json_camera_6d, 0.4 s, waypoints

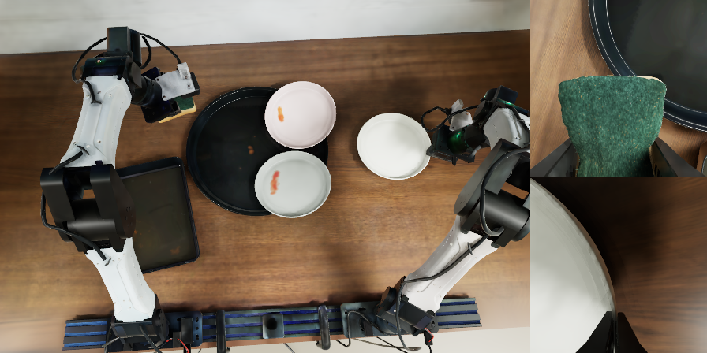R 412 -61 978, -23 17 96, 94 30 17, 3. L -210 -167 900, 29 2 96, 37 92 -13, 44. Camera 929, 0 -36 -93
{"right": {"position": [0.412, -0.061, 0.978], "rotation": [0.256, -0.940, 0.226, 0.939, 0.298, 0.175], "gripper": 0.003}, "left": {"position": [-0.210, -0.167, 0.900], "rotation": [0.882, -0.391, -0.262, 0.369, 0.920, -0.133], "gripper": 0.044}}

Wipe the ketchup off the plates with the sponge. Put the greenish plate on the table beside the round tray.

{"right": {"position": [0.404, -0.052, 0.987], "rotation": [0.253, -0.934, 0.252, 0.924, 0.311, 0.221], "gripper": 0.000}, "left": {"position": [-0.210, -0.167, 0.900], "rotation": [0.882, -0.391, -0.264, 0.368, 0.920, -0.133], "gripper": 0.000}}
